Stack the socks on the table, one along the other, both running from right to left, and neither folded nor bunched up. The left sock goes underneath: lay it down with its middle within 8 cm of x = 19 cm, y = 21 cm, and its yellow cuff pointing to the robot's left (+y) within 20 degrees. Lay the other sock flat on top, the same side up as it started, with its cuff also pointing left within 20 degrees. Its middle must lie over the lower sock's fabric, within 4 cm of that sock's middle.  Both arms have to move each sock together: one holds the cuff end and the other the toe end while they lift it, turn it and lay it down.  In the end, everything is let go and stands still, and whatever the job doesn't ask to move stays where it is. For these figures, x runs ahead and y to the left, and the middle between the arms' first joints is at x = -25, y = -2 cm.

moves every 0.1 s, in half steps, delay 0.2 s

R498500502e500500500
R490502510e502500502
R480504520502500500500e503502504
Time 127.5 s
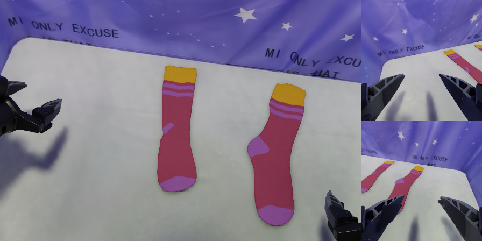C562 R578671303493559580600500509079e549655185 L434669354535558574590502456079e426664236

R468506531504498499500e503502505
R457508537506498501500e506502507
R445510542506498501500e506502507
R435514542e508504509
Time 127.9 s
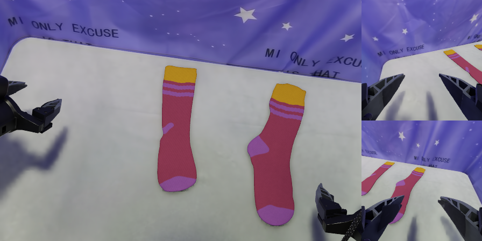C562 R574672308493557582600499509079e549656186 L434669354535558574590502456079e426664236

R425514542504498501500e508504511
R418516539e508504511
R411520533503498504500e508504511
R407520525e508502511
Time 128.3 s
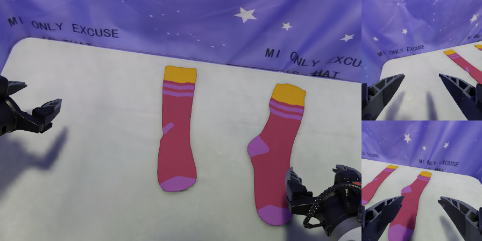C562 R562674316494555584600499508079e550656188 L434669354535558574590502456079e426664236

R405524515498498502500e508502511
R406524507496500503500e508502511
R408524498e508502511
R410526490494498501500e508502509
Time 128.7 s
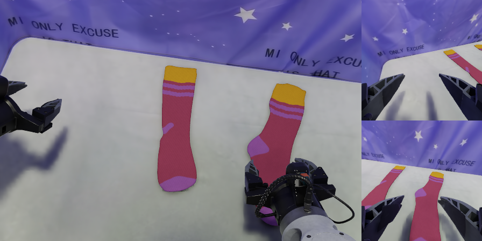C562 R545679321494554584600501507079e552657189 L434669354535558574590502456079e426664236

R417528482492500500500e508502509
R426524478494500499500e508502509
R434522475494498499500e507500505
R445520472494498499500e505500503
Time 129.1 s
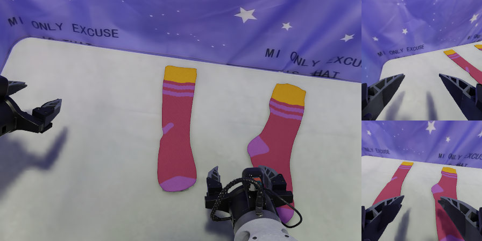C562 R529684318495558582600501505079e553657191 L434669354535558574590502456079e426664236

R456516476494498499500e505500503
R468512482e505500503
R482508489e503500504
R491504496e500500502
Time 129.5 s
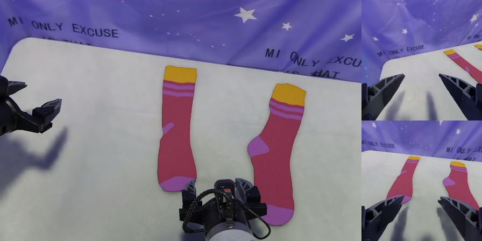C562 R519687313495561579600501505079e554657192 L434669354535558574590502456079e426664236

hold
hold
hold
hold
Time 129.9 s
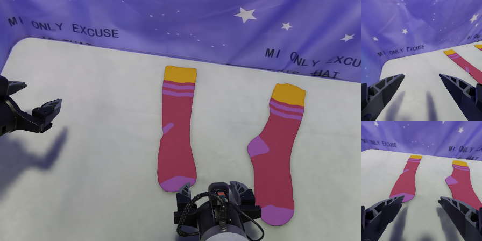C562 R517688313495561579600501506079e554657192 L434669354535558574590502456079e426664236

L505498503e498500502
L521492514504504499500e496500509
L547482529509510496500e491498518
L568474541511514496500e488496529
L587470547513516495500e485494538
L602466551515516495500e482492542
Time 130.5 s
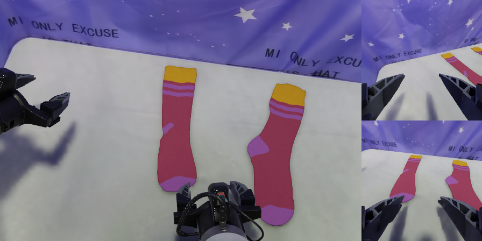C562 R517688313495561579600501506079e554657192 L440667358539554575588502453079e425664238

L614470546513518493500e479490547
L619474541511518494500e478486551
L617484535507514494500e476482554
L614500530503512495500e474480554
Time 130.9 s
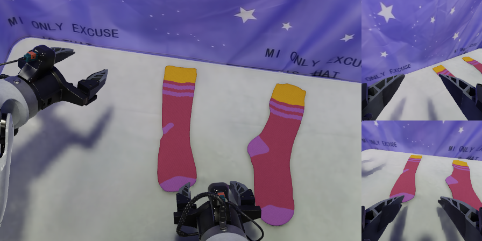C562 R517688313495561579600501506079e554657192 L460660368550544575583503444079e421662247

L604516521497510496500e474476554
L587534517494506499500e474474552
L566548513491502504500e473472548
L547564509487498507500e475470546
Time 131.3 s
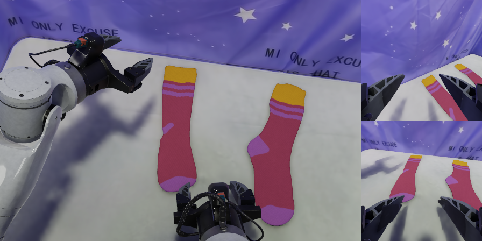C562 R517688313495561579600501506079e554657192 L482660374557541572579499438079e416658257

L526572507486494511500e475470540
L505580505484490513500e477472535
L491576504486488513500e480474531
L478572502487488515500e481476524
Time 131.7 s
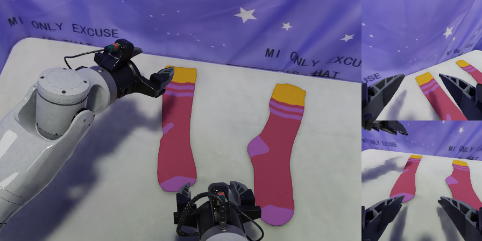C562 R517688313495561579600501506079e554657192 L489673376552550570581497442079e411652266

L475560499488490513500e486480519
L476544501492492510500e489484515
L484526501495496507500e493490507
L492510502e497496505
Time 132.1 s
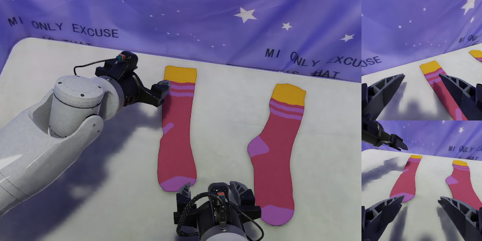C562 R517688313495561579600501506079e554657192 L486685376543559569586498448079e408648270

hold
hold
hold
hold
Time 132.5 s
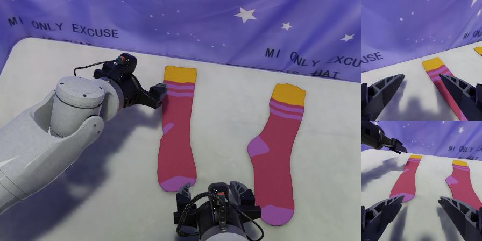C562 R517688313495561579600501506079e554657192 L484688376540561568586500450079e407647271

R493504507500500498463 L507506507500498500464
R487508517500500498463 L517510515500500500464
R476518531500498500476 L533518522500500500477
R471526539500498500494 L541524530502500500495
R473530536 L538532525
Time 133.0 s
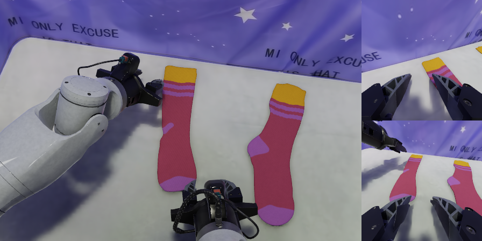C562 R515690315495561579600500506046e553658194 L486690379539562568587500450046e410647273

R475530530 L529534521
R484526520e503506526 L519528514
R488520513e510502520 L514520509
R495512507 L507512505
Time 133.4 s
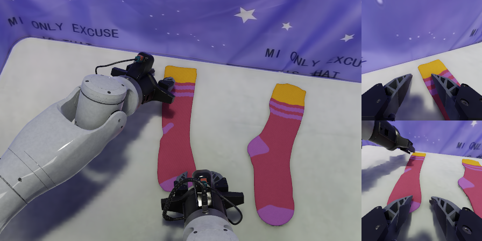C562 R511696321495561579600500506043e550661201 L492696383539561569587500451043e417648277

R496508503 L506508501
R498504502500498500460 L506502501500500500460
R500502502500498500460 L506500499500500500460
R500500500500500502472 L504498499500502500471
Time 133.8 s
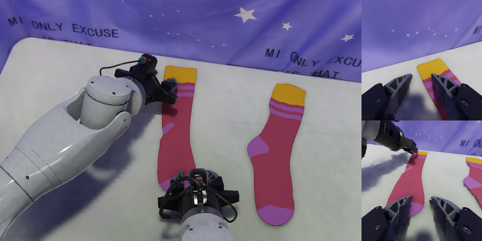C562 R509698322495561579600500507035e551661203 L493698384539561569587500451036e419648278

R500500500500500502490 L504500499500502500489
R500500498498500500490 L504500499500500500489
R500500498498500500490 L502500500500500500489
R498486500 L502484500
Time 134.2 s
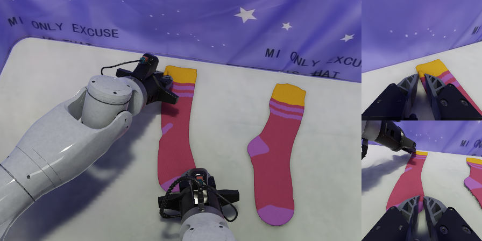C562 R510698323494561579600500507011e551661203 L493698384539561568587500450012e419648278

R498472500 L500470500
R499446504 L500446500
R501428506 L500428498
R500430508 L502430502
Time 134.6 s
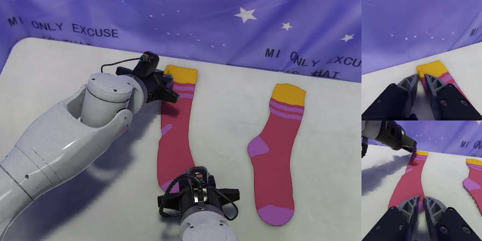C562 R509695322494562578600500508011e551662204 L494695384539562568587500450012e419647278

R499444506 L502442502
R498470502e507500513 L500470500
R500486502e514500509 L500486502
R500496502
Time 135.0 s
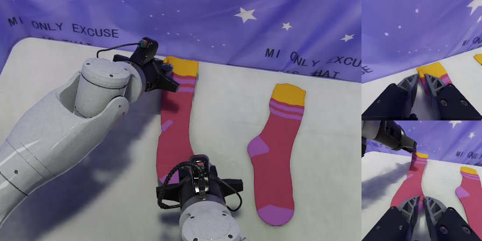C562 R509684323494562578600500507011e548662205 L494684383539562568587500450012e417646279

hold
hold
hold
hold
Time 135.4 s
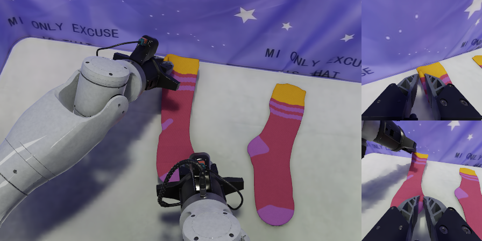C562 R509683323494562578600500507011e550662207 L494683383539561568587500450012e417646278

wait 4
R498498500500494500504 L487498497500494500504
R498496500500488500500 L474496493500488500500
R498494502502480500500 L456496486500482500500
R499492504502476498500e575482527 L445496481500476498500
R499490506502470498500e590472539 L431494473500470498500
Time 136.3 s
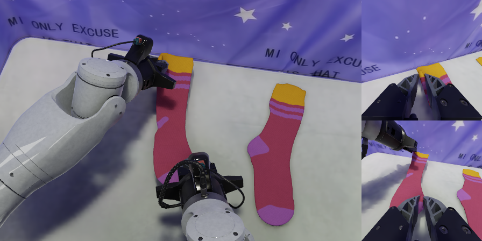C562 R508682323489562578599501514011e554661208 L490682383535561571590501456012e416648276

R496486511502464498500 L422494469500466498500e481520457
R497488515502464498500 L423494465500464498500e481516457
R497490517502464498500 L423492465500464500500
R494492520502464498500e576448560 L426492460500464498500
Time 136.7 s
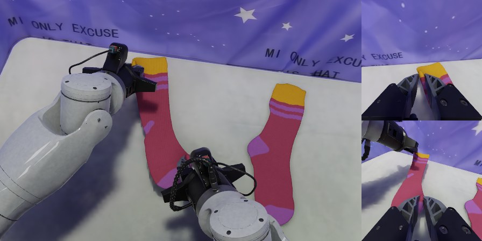C562 R506680324471562573593501536011e569656215 L474681378517562577598500478012e414652268

R492492522502464498500e569444566 L426494458500464498500
R491494526501464496500 L430496455500464498500
R489494527501464496500 L432496455500464498500
R484494530502464498500 L435498452500464498500e505514462
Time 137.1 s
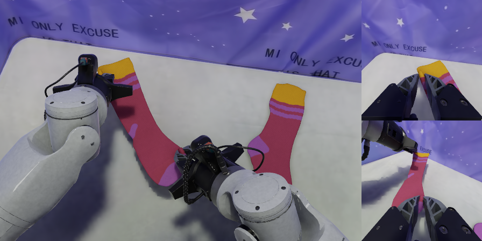C562 R503679326454561564582502557011e582648224 L460679372498562579600501501012e413656260

R482496530502464498500 L435500452500464498500e508514462
R480498533502466498500 L439502451500466498500
R476500533502466500500 L439504449502464498500
R470502535502464500500 L441508449502462498500
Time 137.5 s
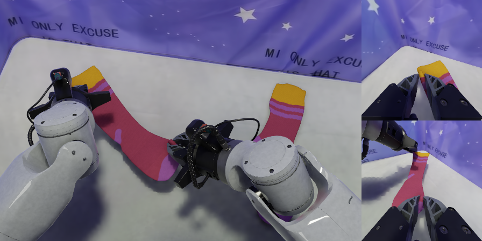C562 R498679331437562548561501579011e586640238 L443678361475562575595501531012e415660251

R468506535502464498500 L444512446500462498500e555522452
R463512536502464500500 L448516445500464500500e565522448
R460518535500464500500 L450526443498464498500
R462532532500468498500 L453538448498466498500
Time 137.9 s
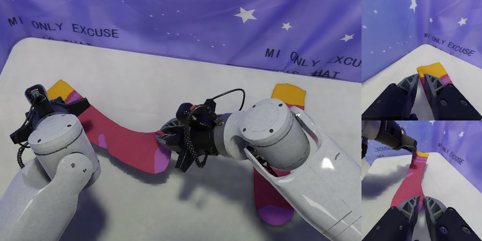C562 R492680337427561530538500593011e582636252 L430679351456560566583500555012e422663243

R464540532502472498500 L460548455500470498500e547508462
R475552519500480498500 L473558467498480498500e549506459
R486558513500488498500 L485566475498486498500
R495550507 L489552486498492500500
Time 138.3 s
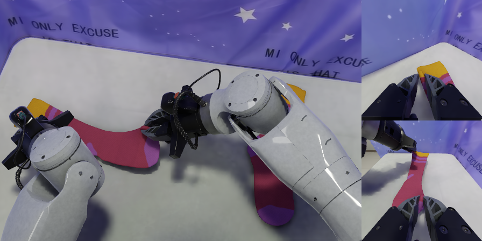C562 R484686342422561513516500599011e572633265 L421686342443561555569500572012e430665236

R498540502 L496542493e529500480
R502526500 L500528498e539500480
R501522496 L501526494
R500510498 L499512496
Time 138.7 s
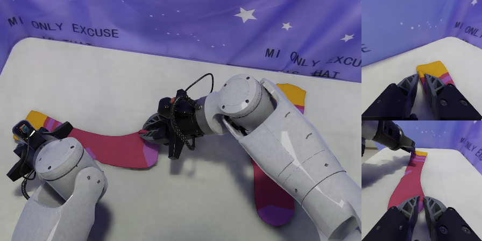C562 R483695344422562510513499599011e566634268 L419695340440561552566500575012e435665232

R498506498 L502504498
hold
hold
hold
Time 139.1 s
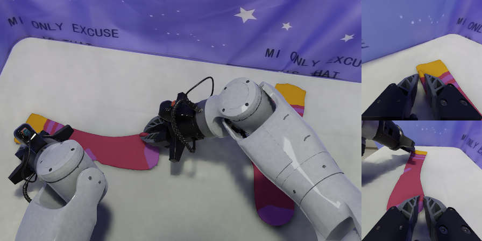C562 R483697343422562510513500599011e565635268 L419697340440561552566500576012e437665231

hold
hold
hold
hold
hold
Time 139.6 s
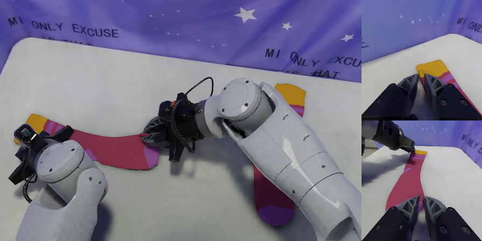C562 R483697343422562510512500599011e565635268 L419697340440562551565500576012e437665231

R500498500500500502532 L500500500500500500532
R500498500500500502532 L500500500500500500532
R502500500498500500522 L500500500500500500521
hold
